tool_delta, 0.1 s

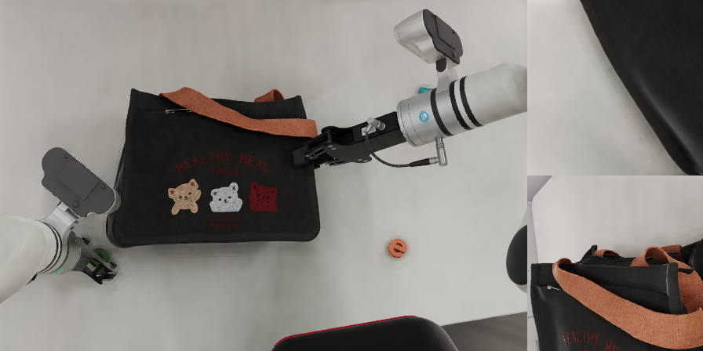R 57 912 268, -79 61 -12, 61 79 1, 21. L -229 1023 162, 9 99 11, 76 0 -65, 45. Camera 1038, 0 97 26, 100 0 0

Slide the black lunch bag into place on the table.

R498500501500500500501 L500500500500500500501
